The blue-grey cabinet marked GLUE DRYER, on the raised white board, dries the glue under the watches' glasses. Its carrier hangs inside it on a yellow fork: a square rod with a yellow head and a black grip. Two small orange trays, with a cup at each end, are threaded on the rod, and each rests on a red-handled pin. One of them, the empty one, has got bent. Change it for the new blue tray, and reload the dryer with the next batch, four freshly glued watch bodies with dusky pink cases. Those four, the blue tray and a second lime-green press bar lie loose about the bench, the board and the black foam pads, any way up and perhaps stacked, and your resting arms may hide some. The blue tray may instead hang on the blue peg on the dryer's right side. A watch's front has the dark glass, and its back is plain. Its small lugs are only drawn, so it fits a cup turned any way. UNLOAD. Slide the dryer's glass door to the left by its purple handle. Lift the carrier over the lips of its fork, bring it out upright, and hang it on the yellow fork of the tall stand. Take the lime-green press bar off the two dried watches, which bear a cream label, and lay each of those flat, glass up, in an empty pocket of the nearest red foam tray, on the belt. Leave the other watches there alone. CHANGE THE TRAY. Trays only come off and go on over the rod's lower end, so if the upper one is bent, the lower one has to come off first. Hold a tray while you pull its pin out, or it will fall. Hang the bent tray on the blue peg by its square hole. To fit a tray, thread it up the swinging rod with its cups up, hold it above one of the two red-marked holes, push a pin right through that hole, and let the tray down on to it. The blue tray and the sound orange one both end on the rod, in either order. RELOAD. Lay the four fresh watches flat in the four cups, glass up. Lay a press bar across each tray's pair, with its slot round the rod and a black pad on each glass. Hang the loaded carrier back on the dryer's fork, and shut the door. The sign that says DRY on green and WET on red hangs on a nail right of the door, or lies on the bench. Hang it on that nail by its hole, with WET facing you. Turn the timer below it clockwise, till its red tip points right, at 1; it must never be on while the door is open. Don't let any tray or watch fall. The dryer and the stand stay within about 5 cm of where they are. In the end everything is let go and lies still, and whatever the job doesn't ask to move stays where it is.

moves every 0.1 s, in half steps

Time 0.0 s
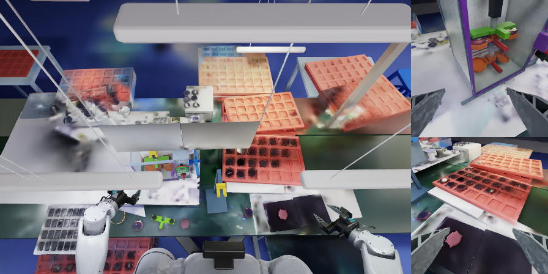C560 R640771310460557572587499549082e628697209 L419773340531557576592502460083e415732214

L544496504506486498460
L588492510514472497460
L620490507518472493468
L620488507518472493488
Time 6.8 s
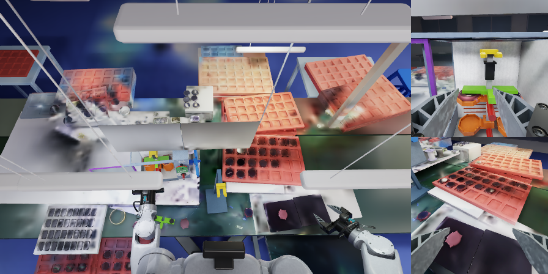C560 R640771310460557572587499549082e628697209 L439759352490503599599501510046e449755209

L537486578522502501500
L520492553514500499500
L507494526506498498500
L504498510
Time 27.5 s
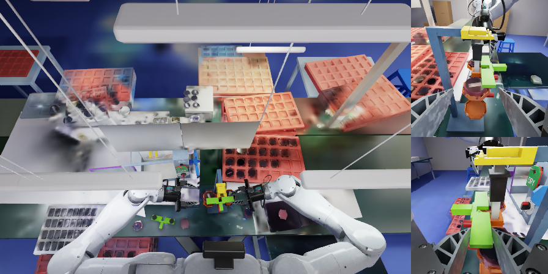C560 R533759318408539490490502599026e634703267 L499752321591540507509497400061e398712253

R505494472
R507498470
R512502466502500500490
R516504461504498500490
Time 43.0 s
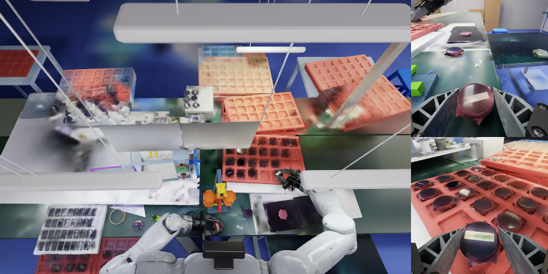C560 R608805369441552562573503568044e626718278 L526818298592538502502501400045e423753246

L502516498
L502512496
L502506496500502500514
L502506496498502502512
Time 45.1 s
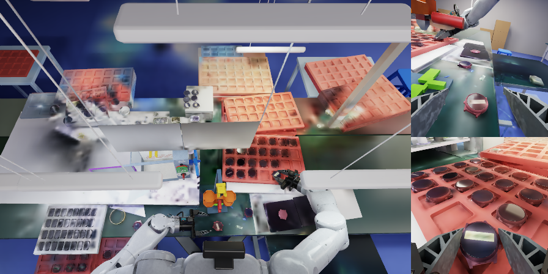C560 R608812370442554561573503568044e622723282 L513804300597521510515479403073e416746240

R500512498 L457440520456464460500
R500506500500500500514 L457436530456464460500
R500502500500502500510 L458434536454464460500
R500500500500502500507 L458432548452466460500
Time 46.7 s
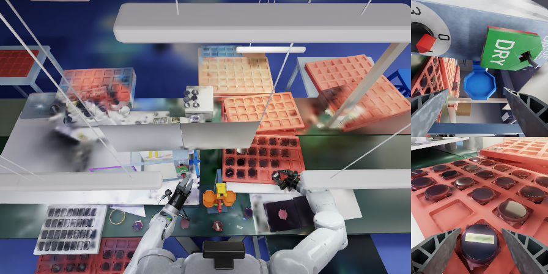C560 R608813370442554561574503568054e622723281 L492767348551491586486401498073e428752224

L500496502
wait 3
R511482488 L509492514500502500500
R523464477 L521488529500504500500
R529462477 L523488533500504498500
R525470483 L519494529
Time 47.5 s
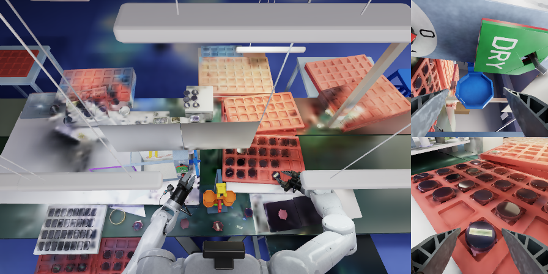C560 R611808366442554561574503568054e626718277 L495764354552491585485401498073e430755229

R515478485500500500508 L515498523
R511482486500500500508 L513498517
R493488482 L508500510
R477496475 L506502506
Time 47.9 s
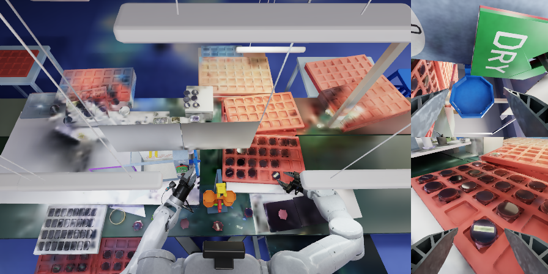C560 R611805363442554561574502568061e629714273 L497763357553490585484401498073e431757231

R456500462 L504504504500502502460
R446500454500498500500 L502504502500502502460
R425502437 L502504500498502502460
R413502426498498500500 L500504500498500500460
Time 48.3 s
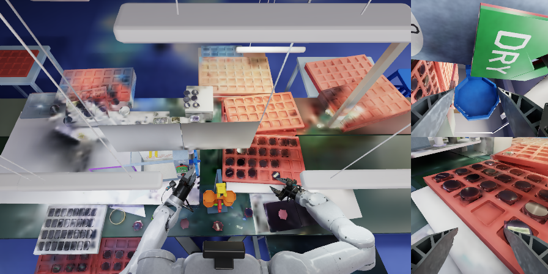C560 R601806354443555561573501568061e633710267 L497763357553490584485401498057e431757232

R402504415 L500504500500500500460
R400502419498498500500 L500504500500500500460
R398504415 L500504500
R398506413498498500500
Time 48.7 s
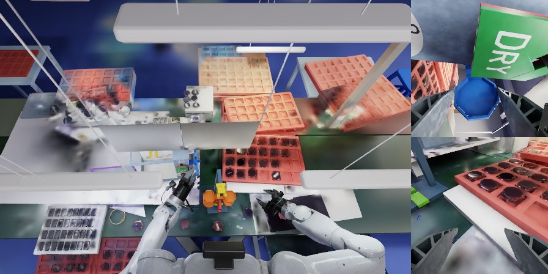C560 R580807338443556559572501569061e635707259 L497763357553490584485401498057e431757232

R398508411
R396508411496498500500
R396508411
R392508411496496502500
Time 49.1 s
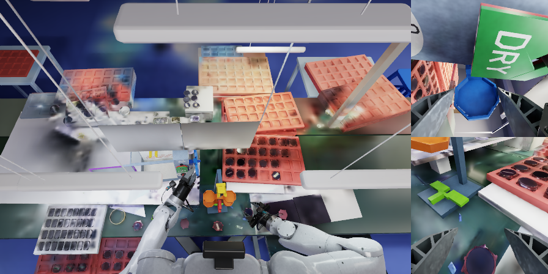C560 R559809320444558559572499569061e635709258 L497763357553490584485401498057e431757232

R388510409496494502500
R388510409496494502500
R388510407494496502500
R390508409494496500500
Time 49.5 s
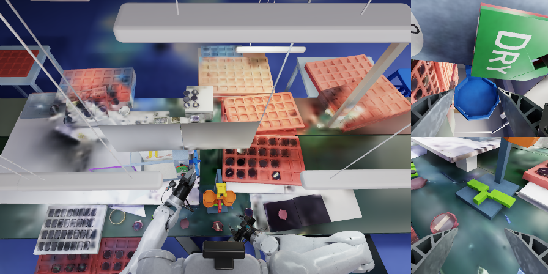C560 R539811303445560558572498570061e631717265 L497763357553490584485401498057e431757232

R409506426496494502500
R432504445496494504500
R467504470
R485500487
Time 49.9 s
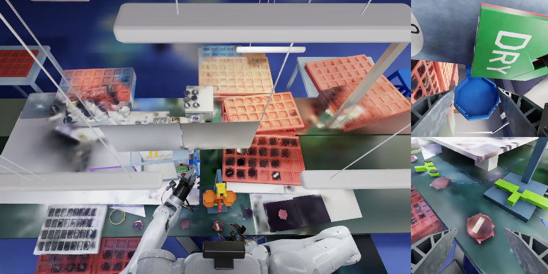C560 R528811295443560556570500572061e627725269 L497763357553490584485401498057e431757232

R496500498
R496500498
R496500498
R496500498
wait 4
R489516512 L500500498
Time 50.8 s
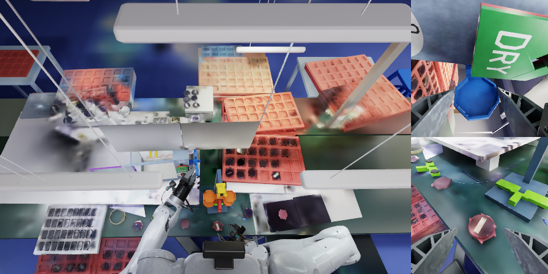C560 R527812294443560555570501572061e626726270 L497763357553490584485401498057e431757232

R477530523 L500496498
R473532527 L500494498
R475528521 L500494496
R481522515 L498496496
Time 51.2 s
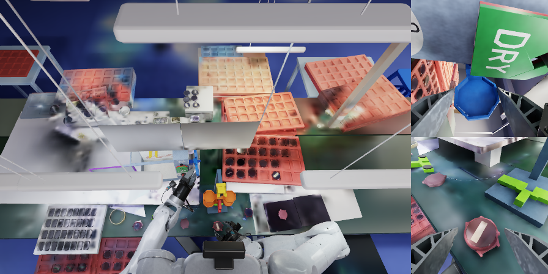C560 R523818299443561555570500572061e622731274 L497763357553491584485401499057e431757232

R485518513 L498496498
R492512510 L500496498
R494508506 L500496498
R498504502502502500460 L500496498
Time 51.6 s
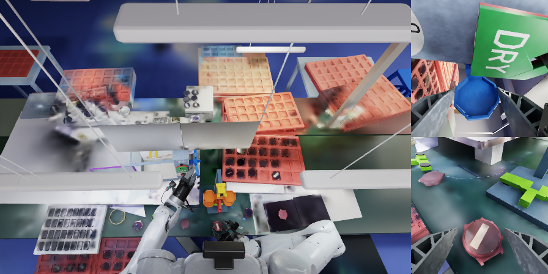C560 R521820300443560555570500572054e620733275 L497763357553491584485401499057e431757232

R500500502502502500460 L500496500
R498500502500500500460 L500496500
R500500502500500500460 L500496500
R500500502500500500460 L500496500
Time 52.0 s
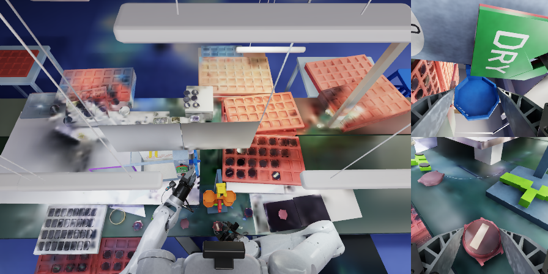C560 R521820300443560556570500571045e619734275 L497763357553491584485401499057e431757232

R500500502500500500460
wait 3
L506498500
L510498500
L514498503
L516498503
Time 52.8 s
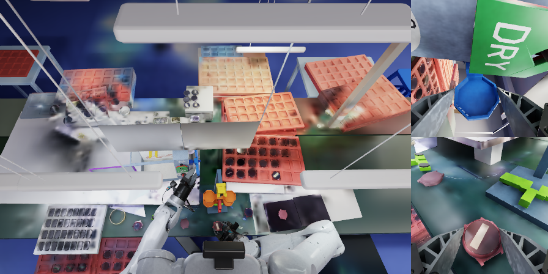C560 R521820300443560556570500571045e619734275 L498763357553491584485401499057e432757232

L514498503
L512498503
L514498503
L514498503
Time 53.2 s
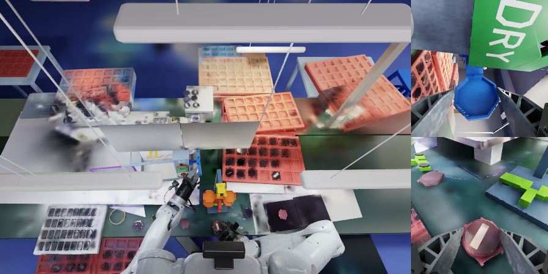C560 R521820300443560556570500571045e619734275 L501763357553491584485401499057e433758233

L514498503
L512500503
L514500501
L514500503
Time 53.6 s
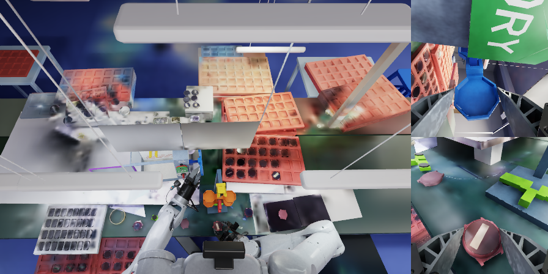C560 R521820300443560556570500571045e619734275 L503762357553490584485401498057e434759233

L514498503
L514498503
L512500503
L512500503
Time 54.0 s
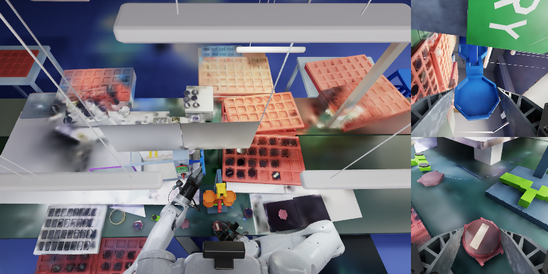C560 R521820300443560556570500571045e619734275 L505762357553490584485401499057e435759234

L512500503
L510500502
L508500502
L508500504
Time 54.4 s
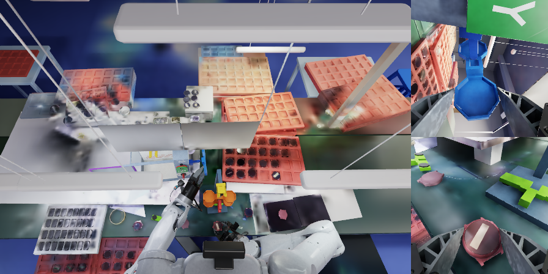C560 R521820300443560556570500571045e619734275 L507762357553490584485401499057e436760234

L506500504
hold
hold
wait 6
R502472502 L501504486505512516490
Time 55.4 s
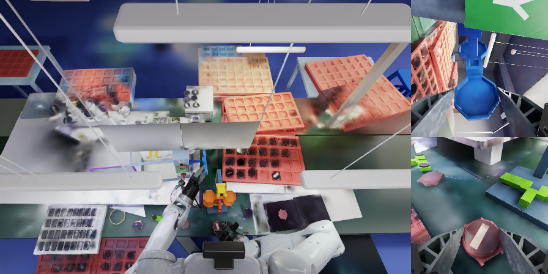C560 R521819300443560556570500572045e620732275 L508762357555491583487401498057e435759235

R504444504 L503508470511522531490
R531450533 L486522457514526539490
R559468561 L474538447516530541490
R582478584504504496490 L459562430518534547490
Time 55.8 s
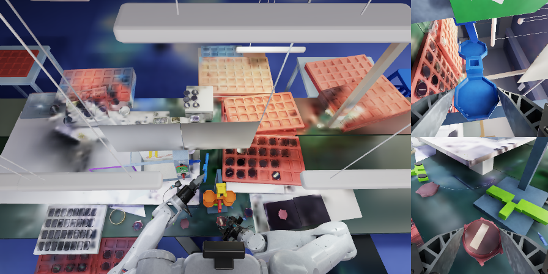C560 R528812307442561554569501572045e626724273 L506767347572500569513402486057e423751236

R588476592504504496490 L448578418518538551490
R594478596504504496490 L446584413518540553490
R596478600504504496490 L450582418518542553490
R596478598504504496490 L459570426514538547490
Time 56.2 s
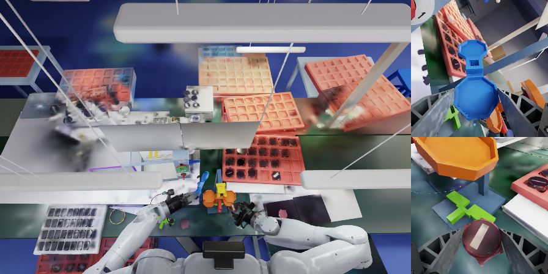C560 R544808325443561555569500572045e632713268 L497783330586521547540416465057e409737238

R596478598504504496490 L467558432512534541490e470452509
R596482596 L485546437512532535490e480468509
R596484596502504498490 L498538446513530531490
R596488594502506500490 L519538445517536525490
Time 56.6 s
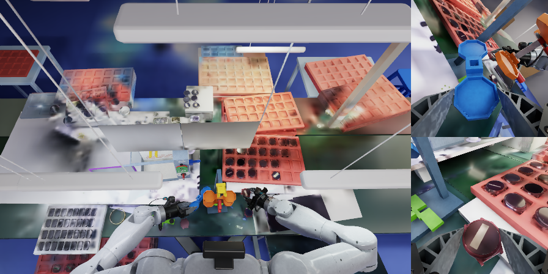C560 R560805341444561555570500572045e633709266 L494793319587539532550430449057e405730239

R596492592500506500490 L530540445521540521490
R588498582 L540538456525540521490
R580500580500504500490 L546536460529540523490
R577504574 L552532462535544520490
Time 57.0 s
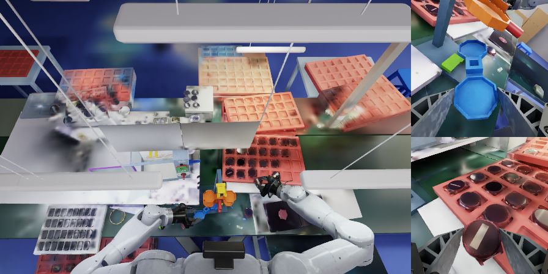C560 R580805359445562556572502569045e631710271 L501804308585552512539455420057e407734244

R575502573500504502490 L556532460537546518490
R558502557 L550534466539548514490
R542504540 L543532468542552508490
R517506519 L531534473538548508490
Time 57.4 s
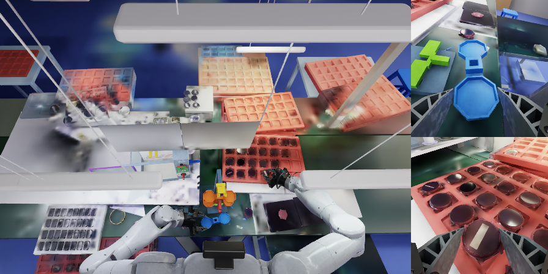C560 R591805369445561557573503568045e628712276 L510812301581559499509486401057e411740250

R506504506 L525532475534544508490
L517530487522526505490
L508530494508510502490
L502526496
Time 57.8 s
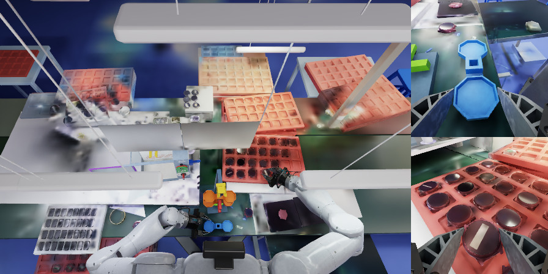C560 R591805370445561557573502568045e628712277 L513818298578562494492500400057e414743253

L500522498
L500516500
L500510500
L500504500500500500514
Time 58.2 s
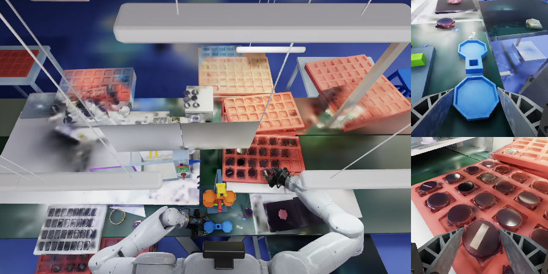C560 R591805370445561557573502568045e628712277 L513821298578562494492500400057e415745253

L500502500500500500512
L500500500500500500509
hold
Le504506494
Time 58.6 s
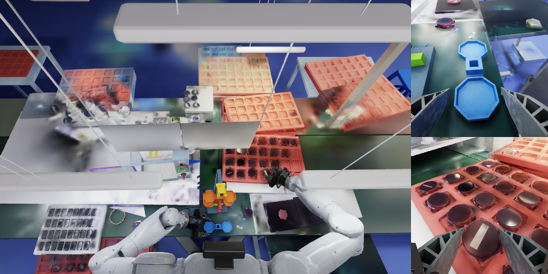C560 R591805370445561557573502568045e628712277 L513821298578562494492500400067e415745253

Le504506494
hold
hold
hold
R498512500496500500490 L480478501
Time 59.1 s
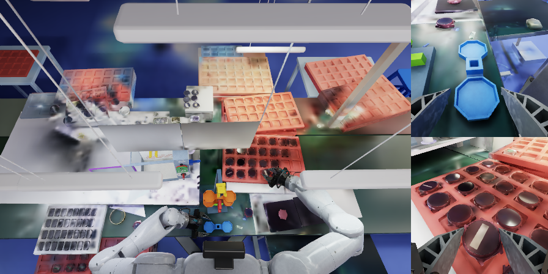C560 R591805370445561557573503568045e628713277 L513820298578562493492499400067e414744252

R498526500 L460454502
R496530500 L458454506
R494530498 L466464502
R496524498 L482482501
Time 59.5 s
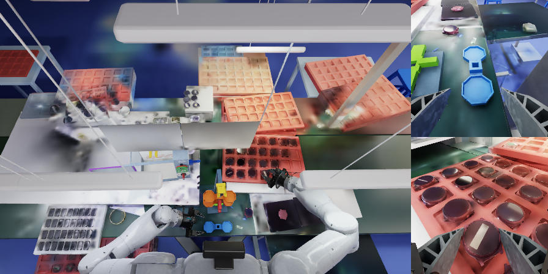C560 R591810370445562556574503568045e626715279 L506812299578562494492500400067e409738251

R496520496 L492496500
R498512498
R498508498
R498506498498500498514
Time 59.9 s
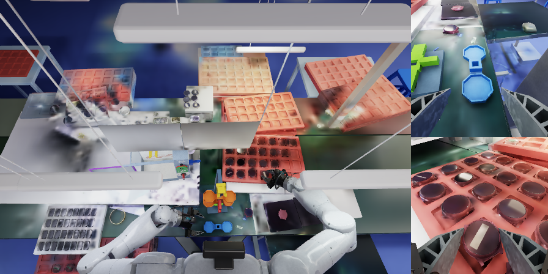C560 R591812370446562556574503568045e625716280 L505812299578562494492500400067e409737251

R498504498498500498510
R496502498500498500507
hold
hold
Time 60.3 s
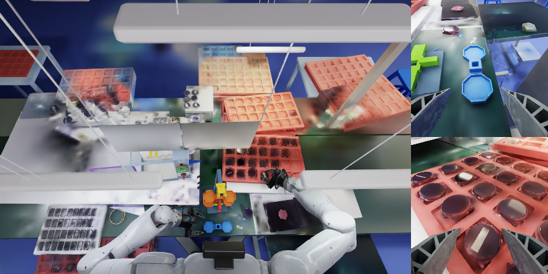C560 R591812370445562556573503568054e626716280 L505812299578562494492500400067e408736251

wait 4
R511482488 L489462518498496494507
R523464477 L478424537498492490507
R533454475 L468406553500490490500
R531454477 L466400555500488490500
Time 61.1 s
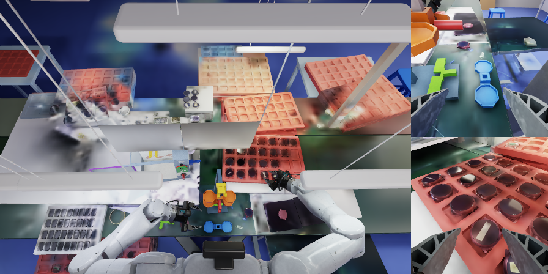C560 R594807365445563555573504569054e629712275 L501796306583556497498498400074e405730251

R496462464487502513479 L474408555500488490500
R468468449475502527479 L482418551500490492500
R445470437468502537489 L500430552500492492500
R435470435466504543500 L514438555500492492500e510522510
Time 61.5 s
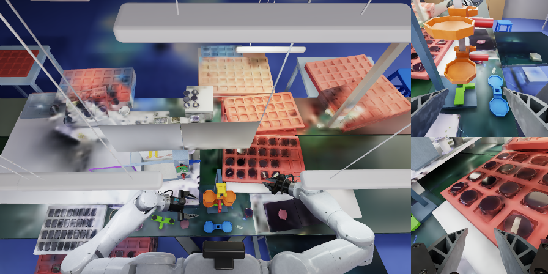C560 R585801353432559544570532564033e632709270 L499780316586551503505497400074e402725253

R425470427462502546500 L526454543500492492500e516534511
R424472418458502546500 L526470535500494494500
R422472416456502548500 L517486519
R420474412456502548500 L506494508
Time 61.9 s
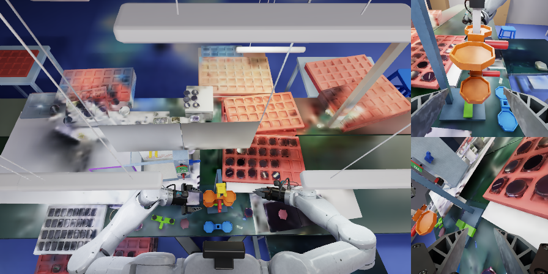C560 R568794337414543528551572546033e633710267 L503775321588548505508497400074e405729254

R420478412456502548500
R418476412456500548500
R416478412456500548500
R412476414456500548500
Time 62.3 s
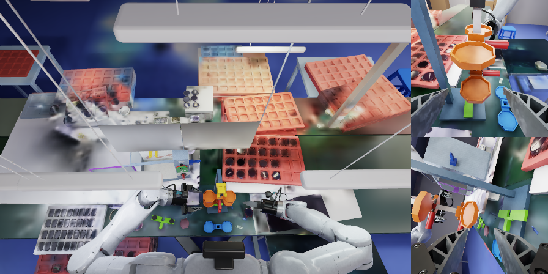C560 R551788320404517520521596519033e632714267 L503775321588548505508497400074e405730254

R403480426460500540500
R395482441466500535500
R415488466481498523500
R439498485492498510500
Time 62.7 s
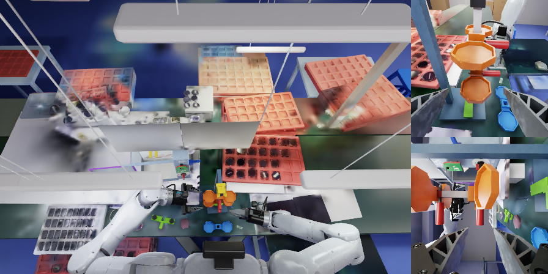C560 R534786310402501518501600499033e629720271 L503775321588548505508497400074e405730254

R470498501
R490494502
R500498504
R500498504
R500498504
R500498504
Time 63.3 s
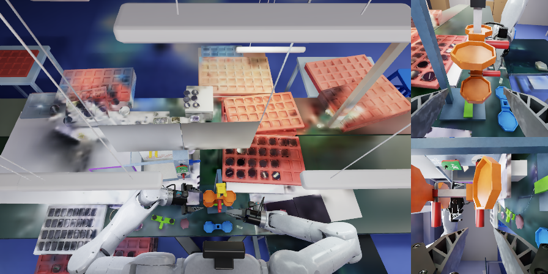C560 R531785310402500518500600498033e628721272 L503775321588548505508496400074e405730254

hold
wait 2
R484498505 L516516503504500492500
R466498508 L532534503509500484500
R460494506502500500500 L534538500505498486500
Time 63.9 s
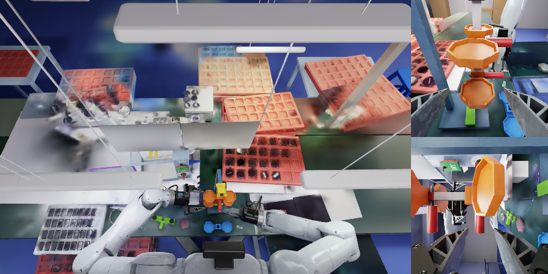C560 R527785312402501519501600499033e627722273 L507779322591542507508500400074e407734254

R464494504 L530532499500498492500
R472496503 L526524501
R478498501 L522518503
R486500499 L514508505
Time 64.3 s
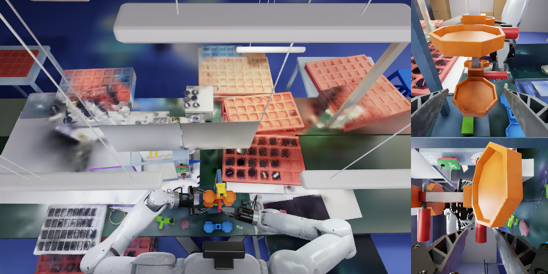C560 R522785313402501519501600499033e625723275 L512783322592539507508500400074e411739255

R490498500 L508504502
R496498500500500500467 L504504502502500500460
R498498500500500502467 L502502502500500500460
R500500500500500502483 L500500502500500500460
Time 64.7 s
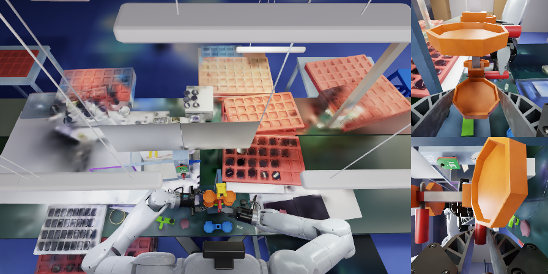C560 R521785313402501519500600499013e625723275 L513784322592539507508500400056e411740255

R500500500500500500488 L498500500500500500460
R500500500500500500488 L500500500502500500460
R500500500500500500488 L500500500502500500460
hold
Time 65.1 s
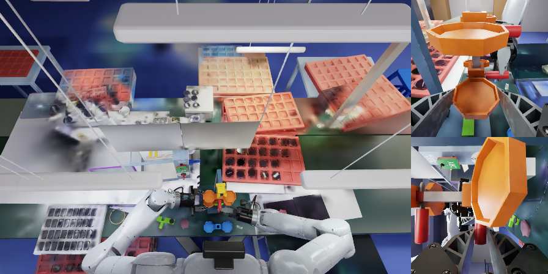C560 R521785313402500519500600499013e625724275 L513784322592539507508500400056e411740255

L500496500500500502490
L500494500498500506490
R501500474 L500494500
R504500448 L500494500
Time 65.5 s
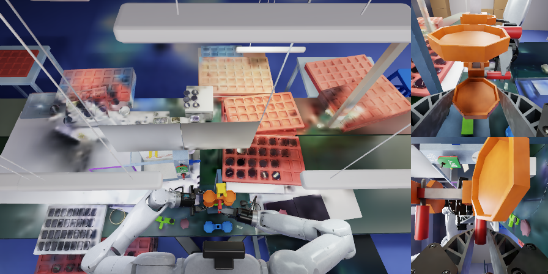C560 R521785310402500519500600500013e626723274 L513783322591542507508499400056e411740256

R505500438
R504500448
R503502472
R502502490
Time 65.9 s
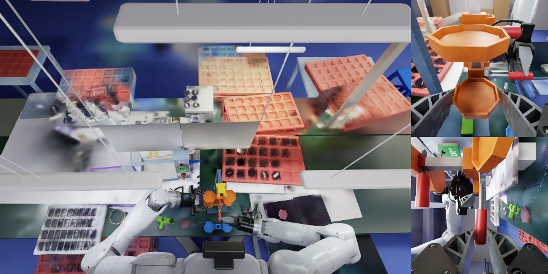C560 R522785302402500519500600499013e627723271 L513783322591542507508499400056e411740256

L500516502
L500536502
L500548500
L500548498
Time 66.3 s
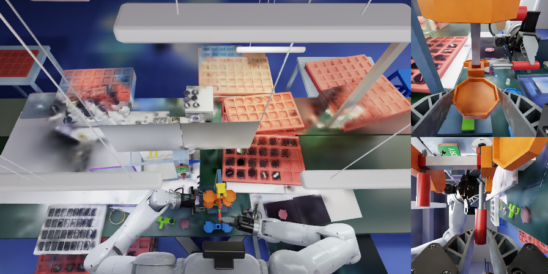C560 R522785302402500519500600499013e628722271 L512790323591542507508500400056e413742256

L500540498
L502532496
L502516496
L502506498
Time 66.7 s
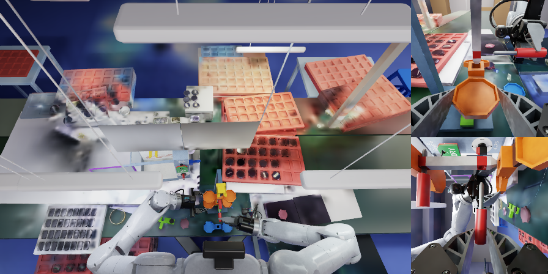C560 R522785302402500519500600499013e628722271 L512794323591542507508500400056e414743256

hold
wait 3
L464508498486490499490
L430514499470482499490
L402508504460476500490
